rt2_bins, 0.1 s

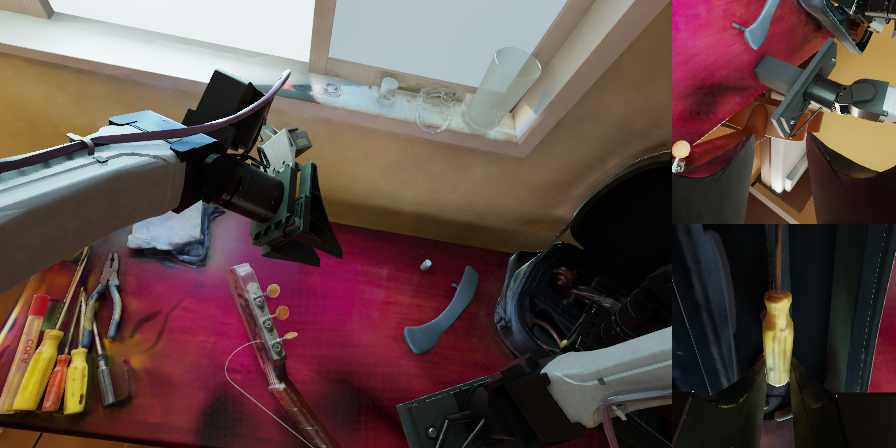R 39 -524 65, -26 -15 -95, -54 84 1, 16. L 242 -99 244, -23 -78 -58, -19 -55 81, 39. Camera 57 5 686, 43 -26 -87, -28 -95 15

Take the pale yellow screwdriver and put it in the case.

0 128 128 128 129 128 128 255 128 128 128 128 128 128 138
